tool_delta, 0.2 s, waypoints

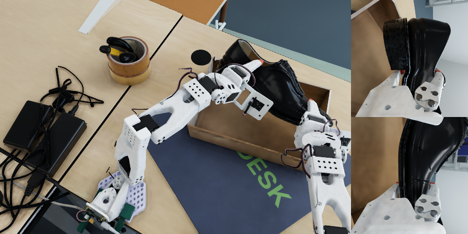R 276 598 346, 14 61 78, 26 -78 56, 44. L 167 590 435, 63 59 50, 45 -81 38, 57. Camera 695, 1 87 50, 100 -1 0

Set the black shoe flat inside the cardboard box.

R504509495500500500456 L501516490500500500461
